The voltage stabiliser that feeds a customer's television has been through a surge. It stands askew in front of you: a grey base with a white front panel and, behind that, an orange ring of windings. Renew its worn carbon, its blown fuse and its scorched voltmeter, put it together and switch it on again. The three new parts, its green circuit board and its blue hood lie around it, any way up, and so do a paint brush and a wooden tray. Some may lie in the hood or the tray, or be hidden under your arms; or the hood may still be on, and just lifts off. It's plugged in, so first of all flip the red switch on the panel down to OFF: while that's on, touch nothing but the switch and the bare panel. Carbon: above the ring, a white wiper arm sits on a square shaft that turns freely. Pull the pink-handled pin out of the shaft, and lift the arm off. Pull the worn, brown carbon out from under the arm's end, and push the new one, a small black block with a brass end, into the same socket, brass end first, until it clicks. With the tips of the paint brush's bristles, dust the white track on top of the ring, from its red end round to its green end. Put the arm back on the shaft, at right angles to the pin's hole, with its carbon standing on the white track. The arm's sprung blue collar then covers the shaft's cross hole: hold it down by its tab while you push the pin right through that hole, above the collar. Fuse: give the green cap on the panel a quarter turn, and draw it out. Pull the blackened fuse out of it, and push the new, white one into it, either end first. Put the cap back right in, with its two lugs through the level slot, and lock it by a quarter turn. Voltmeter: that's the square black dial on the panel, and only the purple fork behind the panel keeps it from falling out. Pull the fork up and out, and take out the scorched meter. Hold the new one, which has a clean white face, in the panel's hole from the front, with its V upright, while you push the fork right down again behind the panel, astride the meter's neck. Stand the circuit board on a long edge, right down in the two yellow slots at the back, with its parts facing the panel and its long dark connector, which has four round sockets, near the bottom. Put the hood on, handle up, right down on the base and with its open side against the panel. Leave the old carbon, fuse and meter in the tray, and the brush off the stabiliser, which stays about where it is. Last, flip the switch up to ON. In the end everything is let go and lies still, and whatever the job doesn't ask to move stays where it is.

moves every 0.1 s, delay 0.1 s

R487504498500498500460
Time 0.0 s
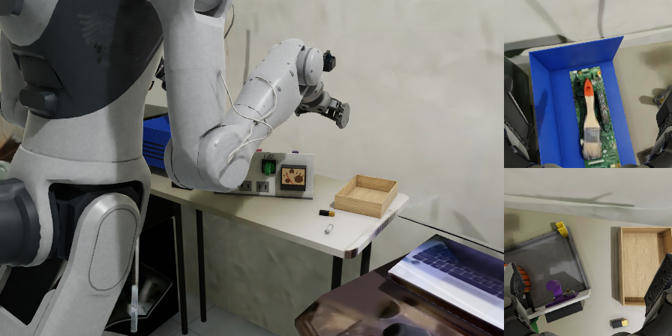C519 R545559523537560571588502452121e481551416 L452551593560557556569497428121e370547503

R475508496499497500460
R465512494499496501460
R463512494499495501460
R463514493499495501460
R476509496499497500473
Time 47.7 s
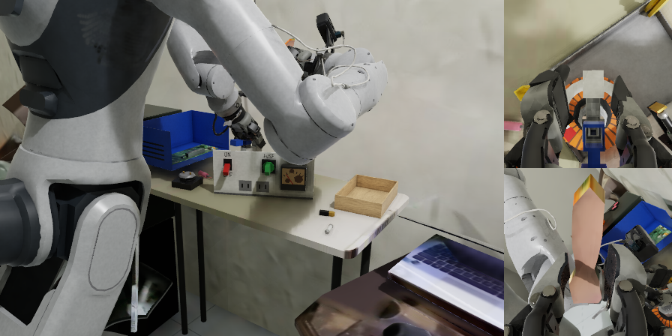C519 R513521527434492575550570552035e521534409 L504581546545575549573500432037e436474549

L502504501e504499495
Le504497495
L500500500501501501463
L500500501501500501463
L500500501500500500476
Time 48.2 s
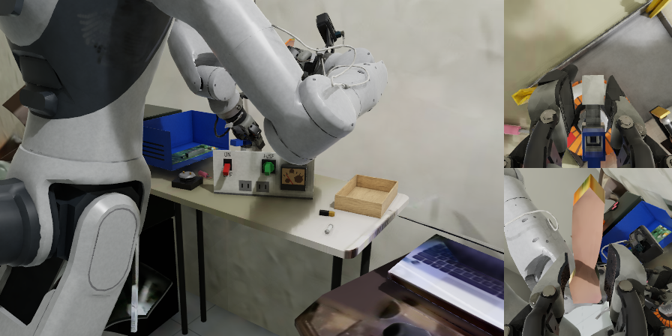C519 R513521527434492575550570552035e521534409 L504582546545575549573500432019e437474548

L500500501500500500481
L500500501500500500481
L500499501500500500481
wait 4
L500497500502501497490
L500495499504502495490
L499493499503501496490
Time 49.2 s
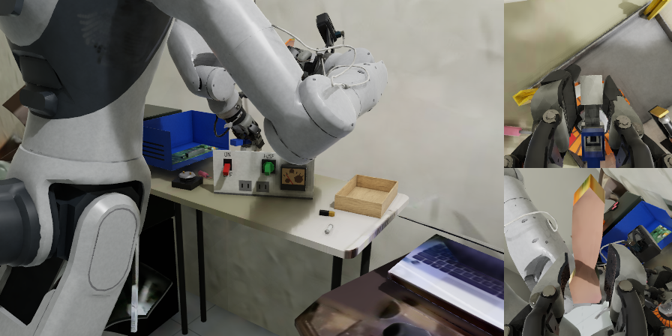C519 R513521527434492575550570552035e521534409 L504581546548572550572499431019e436474548

L499492499
L499491500
L499490500
L500487499
L500483499
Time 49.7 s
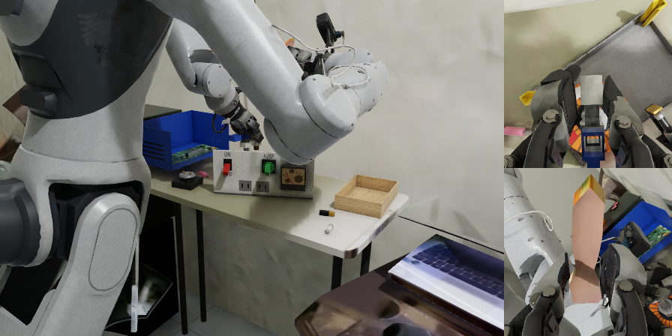C519 R513521527434492575550570552035e521534409 L504576546549571551572499431019e436471549

L501489499
L501496500e502494496
Le503497496
hold
hold
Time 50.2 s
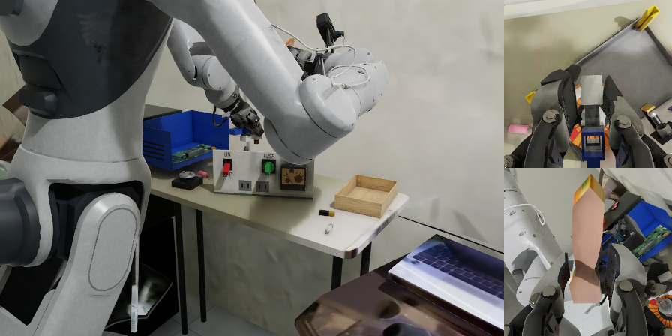C519 R513521527434492575550570552035e520534408 L504573546550570551572499431019e435467550

hold
R492508503500504495490 L489499502500502499490
R483515506500508489490 L478498506500504499490
R476516505500508488490 L468497511500505500490
R476514504501507490490 L465496511499506499490
R479512504501507491490 L466496510499505499490
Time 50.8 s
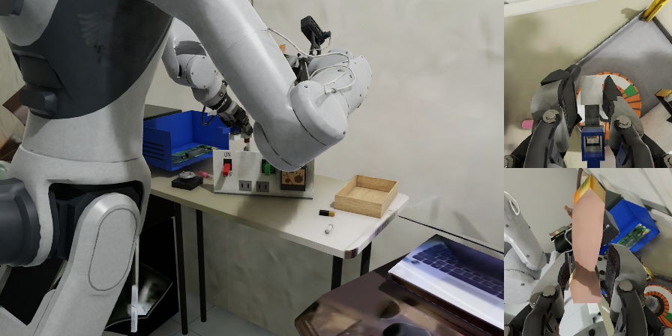C519 R507528530443503582567560544035e515536405 L494572548555570546567497426019e429464554

R479515505501507491490 L465499506499505500490
R479517505501507490490 L465500501499506499490
R478518505500507492490 L464501500499506499490
R476521506500507492490 L464503496499505500490
R474524507501507491490 L464505492499505500490
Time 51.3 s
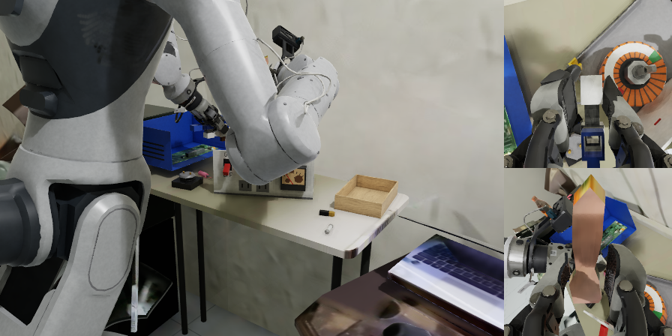C519 R498538533457513589582546534035e505540401 L477572549560570539559494419019e421460560

R475524507501506491490 L467506489499505500490
R475524507501506491490 L472506491499504500490
R475525507500507491490 L477505492499503500490
R475524506500507493490 L481504494499503500490
R479521505501507491490e470505497 L489502496
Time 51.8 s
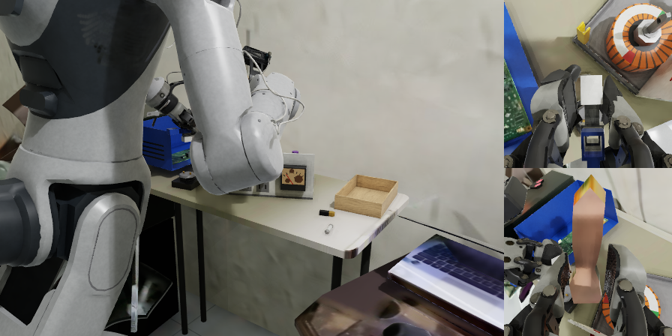C519 R488552537472519594593529522035e493544400 L464574545563570533553493415019e418461562

R484519504501508490490 L496501499
R488514503501507493490
R491512502500506492490
R496512501500507491490
R495510501500506492490
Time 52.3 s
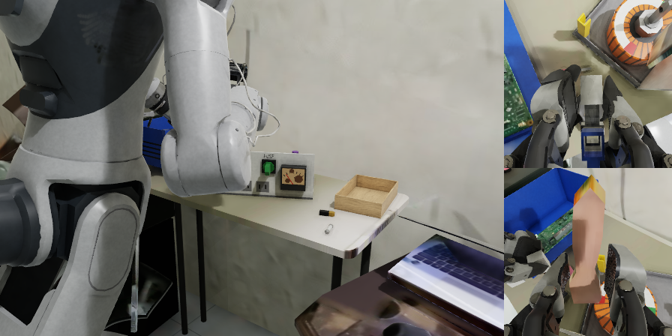C519 R485559538488522597599510510035e483545399 L463574544563570533552493415019e418461563

R496507500500504496490
R497505501500503496490
R499506501500504495490
R497507501500505494490
R497507500500505494490
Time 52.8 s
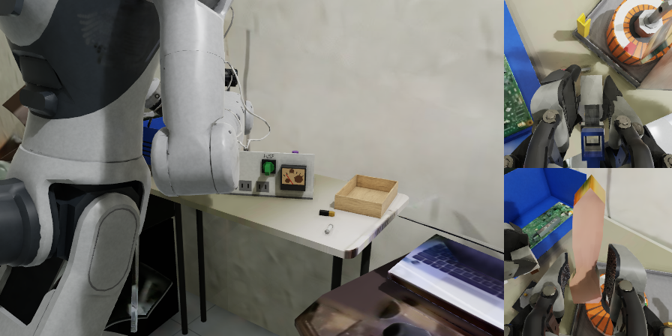C519 R485563539499523597600499501035e480545398 L463574544563570533552493415019e418461563

R497506500500504495490
R498504500
R498501500
hold
hold
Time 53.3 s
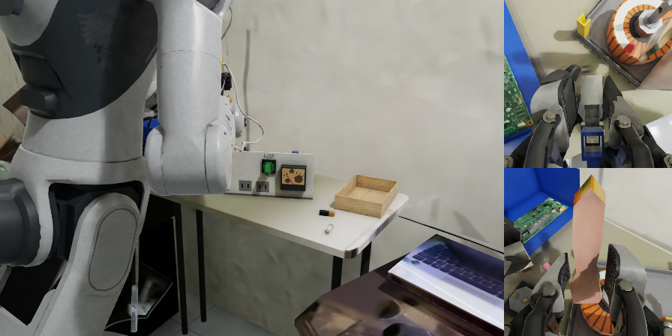C519 R484564539503523597600495498035e478545398 L463574544563570533552493415019e418461563

R499504500502501500490
R500507499504501500490
R499511498503501501490
R500508498
R500507499
R500505500501501500490
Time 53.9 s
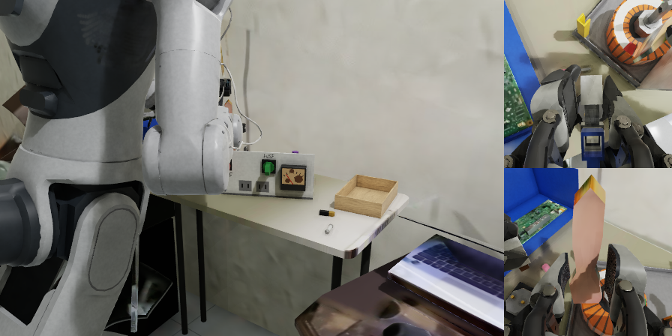C519 R484567538504519598600495496035e477545398 L463574544563570533552493415019e418461563

R500506500
R499507500
R499505500
hold
hold
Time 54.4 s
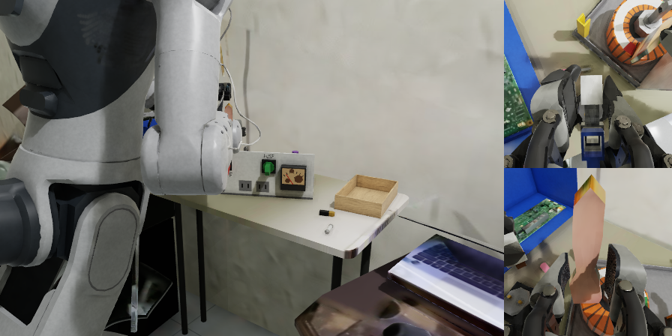C519 R484569538505518598600495495035e477546399 L463574544563570533552493415019e418461563

hold
R499501506
R500501512498500500490
R502501515
R503501515
R505501514499500501490
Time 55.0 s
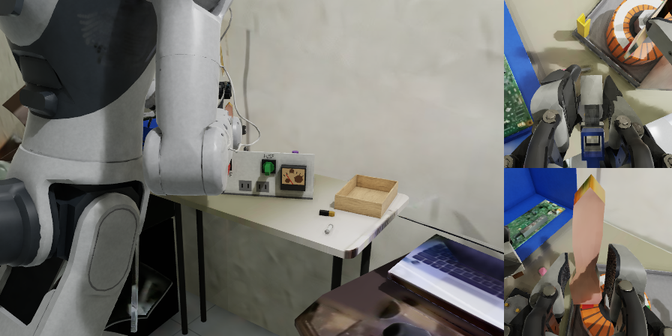C519 R485569543506519598600495495035e477547403 L463574544563570533552493415019e418461563

R506501513
R509501512498500501490
R512501511
R514502510
R514502509498501501490
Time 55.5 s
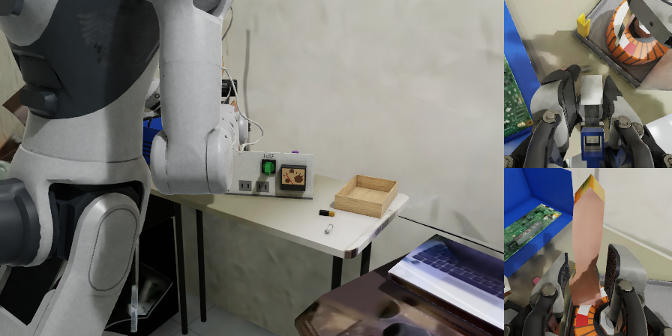C519 R488569549505521598600497496035e478549408 L463574544563570533552493415019e418461563

R515502508
R516502506
R517502504499500501490
R517503503
R519503500499501501490
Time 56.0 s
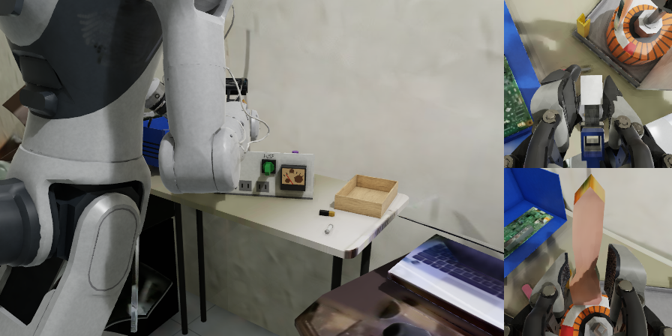C519 R494569552504522597600499496035e481550412 L463574544563570533552493415019e418461563

R519503498
R518503496499500501490
R518503495
R518503493500501501490
R517503491
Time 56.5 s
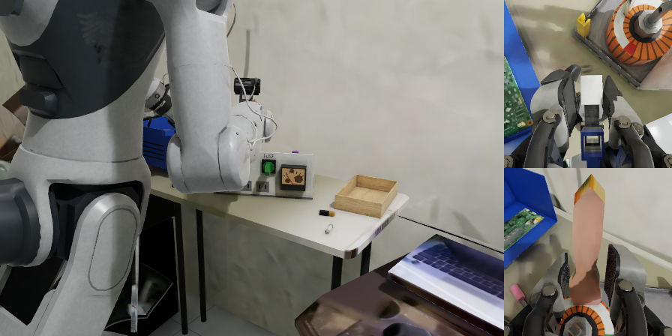C519 R502569551504522598600502496035e484550412 L463574544563570533552493415019e418461563

R514503489
R513503488500500501490
R511503487
R511503486500500500490
R507503484501500500490
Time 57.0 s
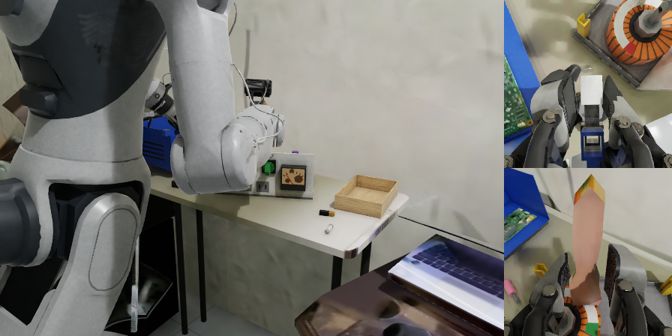C519 R508569546503520598600503496035e486548408 L463574544563570533552493415019e418461563

R505503483
R502503483
R501503483500500500490
R499503484
R499503486501500500490
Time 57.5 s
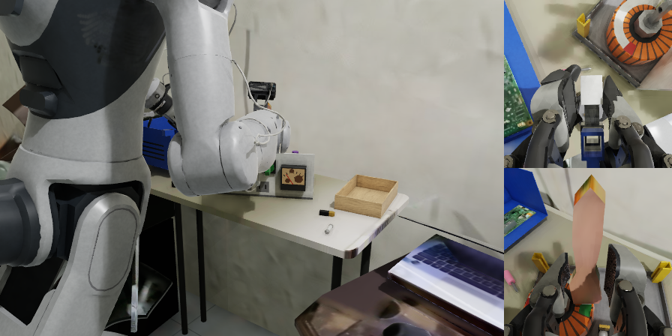C519 R509569539504518598600503496035e486546402 L463574544563570533552493415019e418461563

R498503488
R499503493
R499503493
R499503492
R498503491
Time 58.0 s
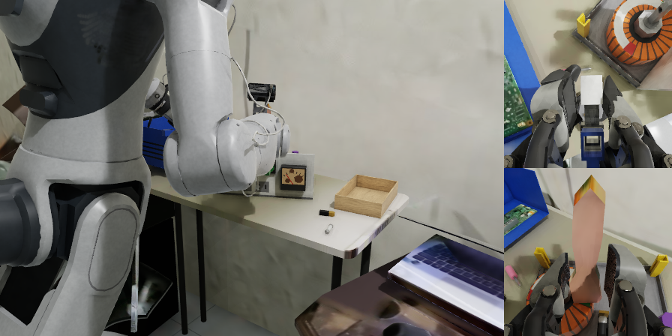C519 R509569536504517599600503496035e485545398 L463574544563570533552493415019e418461563

R498503491
R499503493
R499503496
R499503498
R499503498
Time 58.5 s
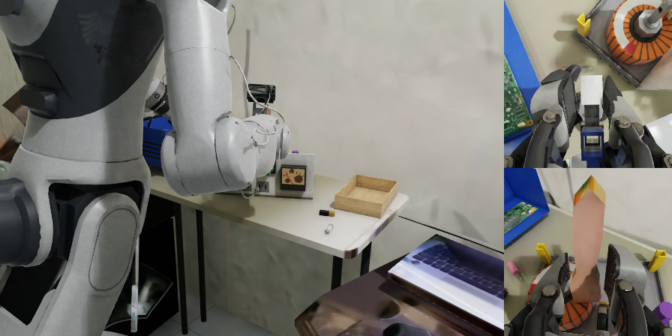C519 R508569533504517599600503496035e485544396 L463574544563570533552493415019e418461563

R499503498
R499503498
R499502498
R500502499
R500502499
R500502499
R500502499
R500502499
R500502500
R500502500
R500502500
R500502500
R500490500
R500478499
R505469514499503504490
R511467529498506508490
R513468539498508511490
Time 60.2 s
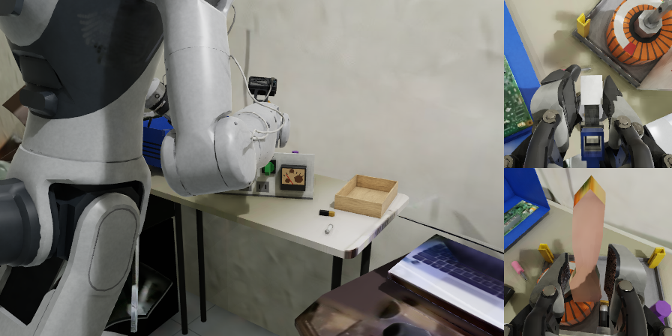C519 R510564537506525597599509491035e485545399 L463574544563570533552493415019e418461563

R511472540497508512490
R507478530499506509490
R504481525499506510490
R503487524495508513490
R501485525495509514490
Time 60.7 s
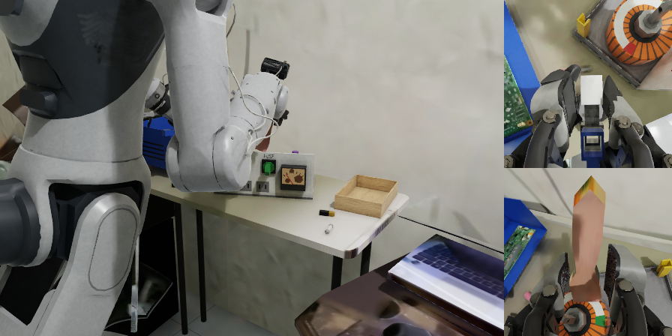C519 R513560550513537592593528476035e482551417 L463574544563570533552493415019e418461563

R499484523496509514490
R498488520495510515490
R497488519495510515490
R496488519495509515490
R497489519495509515490
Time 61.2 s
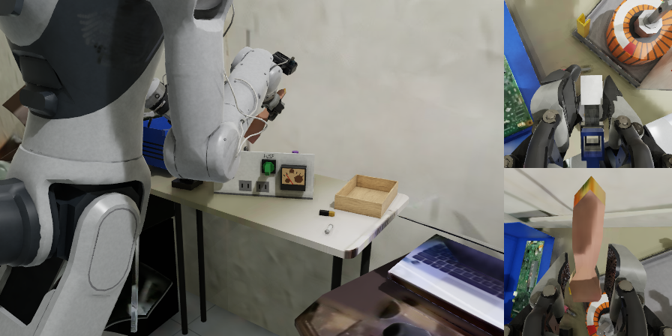C519 R512559557515554583577546456035e478552435 L463574544563570533552493415019e418461563

R497489519495509514490
R497490518494509514490
R497492518494509514490
R497493518494510514490
R497498516494510515490
